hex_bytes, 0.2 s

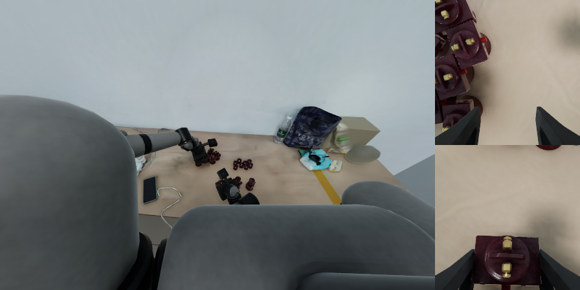R 20 656 331, -42 65 63, 83 0 56, 47. L -73 587 452, 32 94 12, 33 0 -94, 44. Base. Camera 702, 0 72 69, 100 0 0

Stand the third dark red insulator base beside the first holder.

7EF80A8257F78058129688997A78848A77EA6837FA800800800
